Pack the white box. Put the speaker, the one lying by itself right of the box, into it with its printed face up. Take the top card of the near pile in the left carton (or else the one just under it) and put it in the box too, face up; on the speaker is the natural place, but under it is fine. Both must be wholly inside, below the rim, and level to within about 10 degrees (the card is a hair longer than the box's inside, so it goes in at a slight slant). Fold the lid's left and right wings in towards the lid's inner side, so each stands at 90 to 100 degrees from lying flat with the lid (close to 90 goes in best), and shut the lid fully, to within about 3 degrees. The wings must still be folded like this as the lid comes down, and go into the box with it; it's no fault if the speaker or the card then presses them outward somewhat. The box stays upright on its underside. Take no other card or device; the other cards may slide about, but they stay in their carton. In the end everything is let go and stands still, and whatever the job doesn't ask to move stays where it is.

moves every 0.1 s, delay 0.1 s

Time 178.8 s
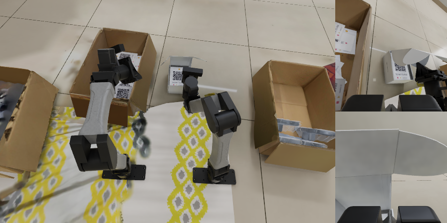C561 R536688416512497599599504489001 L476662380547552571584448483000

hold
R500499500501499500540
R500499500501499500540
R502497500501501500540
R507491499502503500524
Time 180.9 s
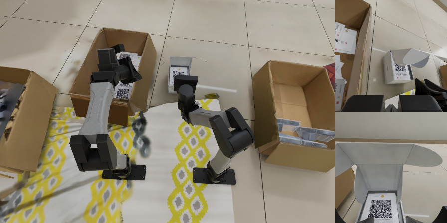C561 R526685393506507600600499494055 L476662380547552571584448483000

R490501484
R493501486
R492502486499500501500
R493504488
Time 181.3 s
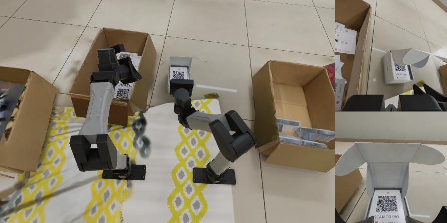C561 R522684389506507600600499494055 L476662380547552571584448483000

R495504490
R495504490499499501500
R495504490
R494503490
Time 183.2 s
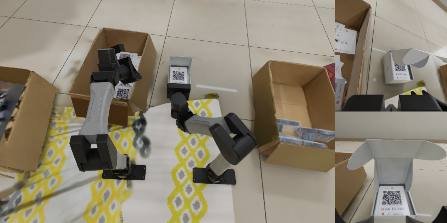C561 R520687384505512599600496495049 L476662380547552571584448483000

R499440513495500503483
R495414520498500508489
R496429519502500510481
R497433518500499509491
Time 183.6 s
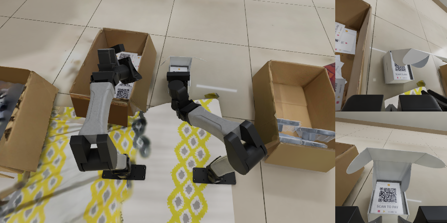C561 R520670386507521597600495494025 L476662380547552571584448483000

R498442515493499505494
R498432521492499505493
R495423529494499508489
R494452540494499507491
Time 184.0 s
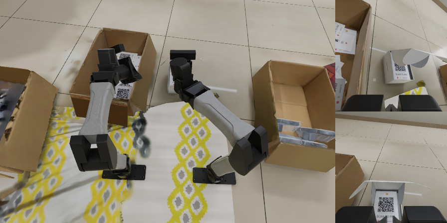C561 R523646389507534594600496494001 L476662380547552571584448483000

R493482549493499505500
R493506545492498503500
R493520544492497502500
R494520544495497502500
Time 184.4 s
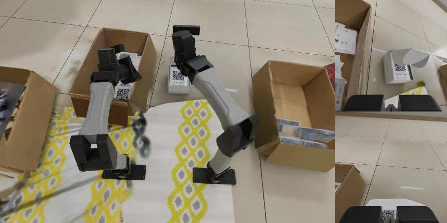C561 R522646401507541591600498494000 L476662380547552571584448483000

R496515541497498502500
R497518542496498501500
R498520544495498501500
R498520542496498501500
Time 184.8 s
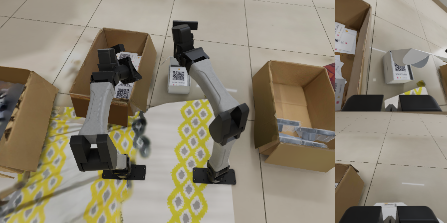C561 R522650413506545589600499494000 L476662380547552571584448483000

R499525541495498501500
R499529541495498501500
R499524534496498501500
R500530522495498500500
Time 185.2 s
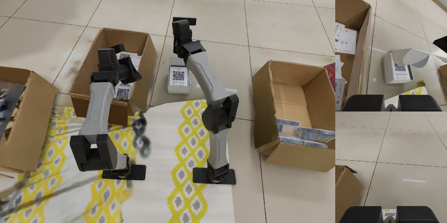C561 R522656422506549587600499494000 L476662380547552571584448483000

R500533513496498500500
R500535507496498501500
R502544501493499500500
R503538492494499500500
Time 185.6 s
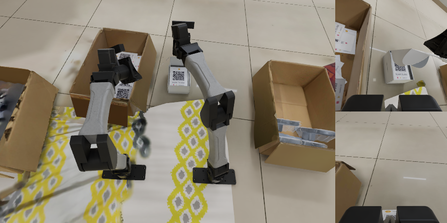C561 R521667423505553584600498495000 L476662380547552571584448483000

R503524487497499501500
R503516480
R501507479501499503500
R500506480502500503500
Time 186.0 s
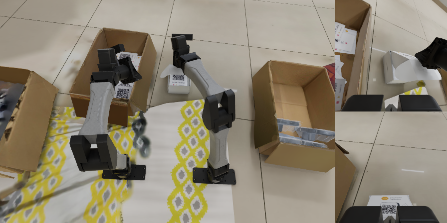C561 R524678416506557582600498494000 L476662380547552571584448483000

R498510480502500502500
R497517481
R498520483
R500520486
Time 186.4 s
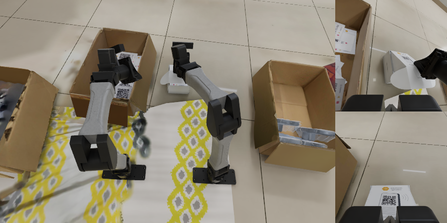C561 R522684410505557582600499495000 L476662380547552571584448483000

R501517489
R501515491
R501514493
R501514495
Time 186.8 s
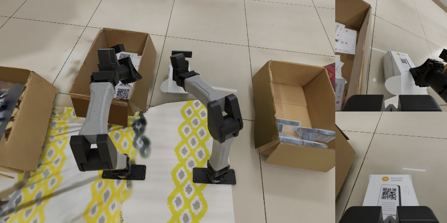C561 R522691406505557582600499495000 L476662380547552571584448483000

R501514496
R500513497
R500511498
R500507500
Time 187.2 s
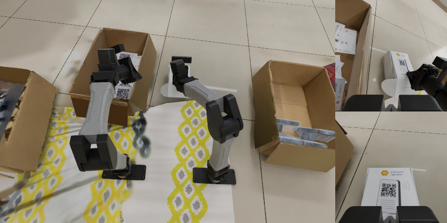C561 R522697405505556582600499495000 L476662380547552571584448483000

R500506501
R500507501
R500509501
R500510500
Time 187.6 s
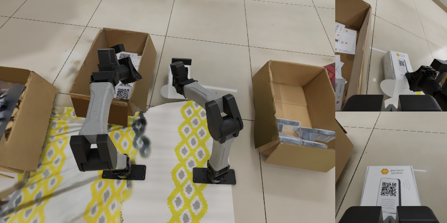C561 R523699405505556583600499495000 L476662380547552571584448483000

R500511501
R499513501
R499512501
R500511501
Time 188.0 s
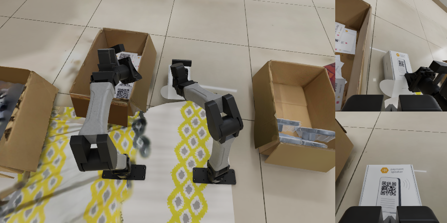C561 R522700404505555583600500494000 L476662380547552571584448483000

R500510501
R500509502
R500509502
R500509502
R500509501
R500510501
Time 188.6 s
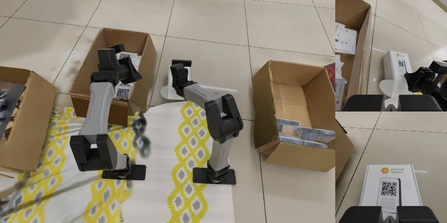C561 R522700405505555584600500494000 L476662380547552571584448483000

R500509500
R500506500
R500504500
R500504500
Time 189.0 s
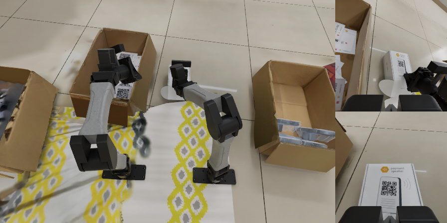C561 R522701405505555584600499494000 L476662380547552571584448483000

R500504500
R500504500
R500504500
R500504500
R501504500
R500504500
R500504500
R500504499
R500504499
R500506500
R500508501
R500509502
R499510503
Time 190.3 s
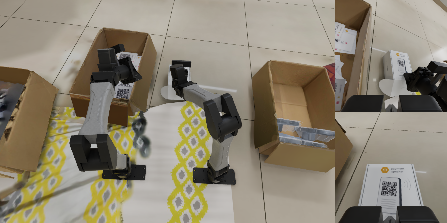C561 R522701406506553584600500494000 L476662380547552571584448483000

R499510504
R499510505497498500500
R499511505497498500500
R500511505497498500500
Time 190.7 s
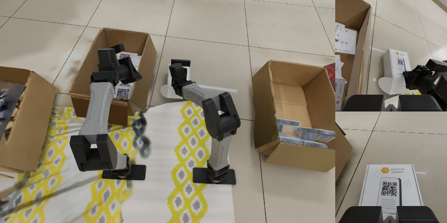C561 R521701408506553585600500493000 L476662380547552571584448483000

R500511505497498499500
R501511506496498499500
R502511504496498500500
R503511501496498500500
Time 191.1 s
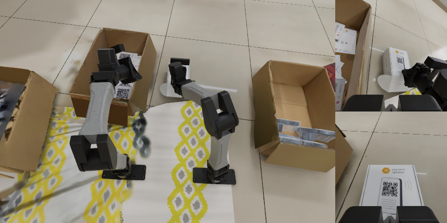C561 R521701410506552585600500493000 L476662380547552571584448483000

R503511498496497499500
R503511498496498499500
R503512498496498499500
R503511498496498499500
R504511498496498499500
R503511498496498499500
R503511498496498499500
R503511498496498499500
R503511498496498499500
R503511498496498499500
R503511498496498499500
R503500499496498499500
R503488499496498499500
R503476500497498500500
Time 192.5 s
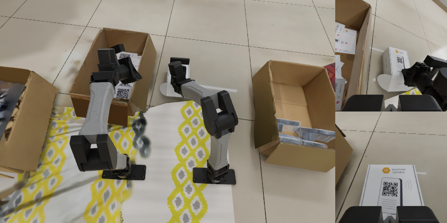C561 R521701410506555584600499493000 L476662380547552571584448483000

R503464501
R502452504
R501441507505499503500
R507432503509499504514
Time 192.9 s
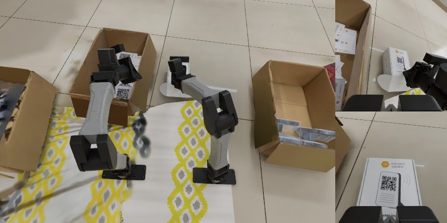C561 R522699407507562578600496495000 L476662380547552571584448483000

R514428495511499504508
R524431482510499504512
R529433475511499504500
R526446476510499502506
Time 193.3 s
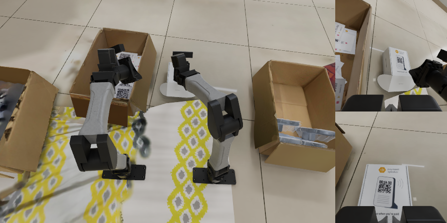C561 R526688404506560580600498494015 L476662380547552571584448483000

R524456476508499501508
R522463476507498501508
R522464476507498501505
R519462481507498501500
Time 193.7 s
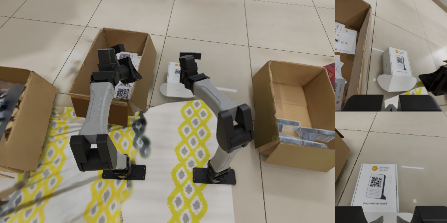C561 R533684397506558581600498494023 L476662380547552571584448483000

R516462484507498501507
R513466485507498501507
R513469486507499501500
R512470487507499501500
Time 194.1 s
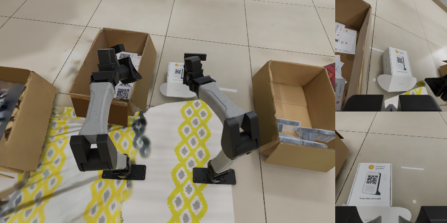C561 R536681393506558582600498494030 L476662380547552571584448483000

R512470488507499501500
R512469488507499501500
R511469488507499501500
R510470489506499501500
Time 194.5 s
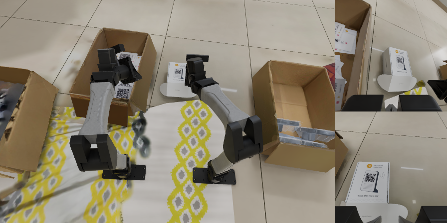C561 R538680391506557582600498494030 L476662380547552571584448483000

R509472491506499501500
R508473493506499501500
R506473494507499501500
R506473494507499501500
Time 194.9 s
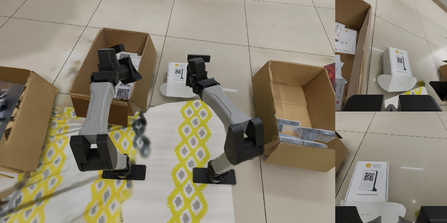C561 R538679390506558582600498494030 L476662380547552571584448483000

R506473494507499501500
R506473495507499501500
R505474496506499501500
R503482497504499501500
R501491499
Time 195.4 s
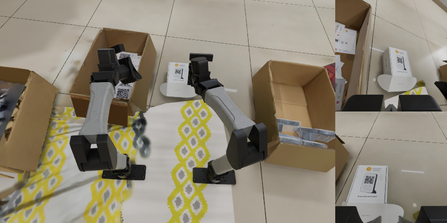C561 R540673389505553585600499495030 L476662380547552571584448483000

R500497500
hold
hold
hold
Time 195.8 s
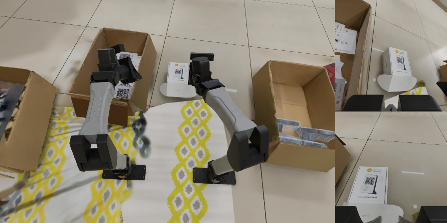C561 R540673389504553585600499496030 L476662380547552571584448483000

hold
R500498501
R500498501
R499498501
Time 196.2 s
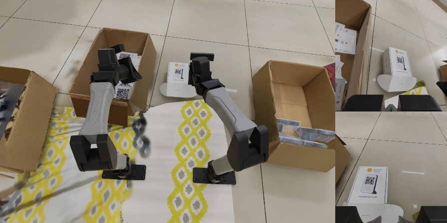C561 R540673388504553584600499496030 L476662380547552571584448483000

R499498501
R499498501
R499498501
R499498501
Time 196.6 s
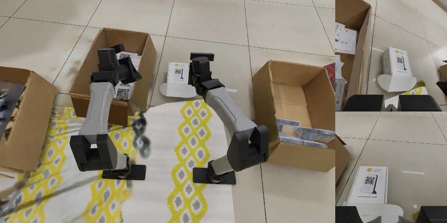C561 R540673388504553584600499495030 L476662380547552571584448483000

R499498501
R499498501
R499498501
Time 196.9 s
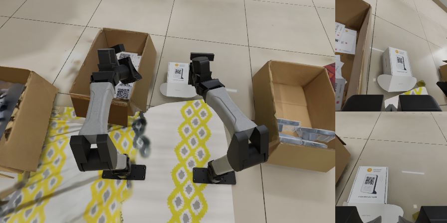C561 R540673388504553584600499495030 L476662380547552571584448483000

done
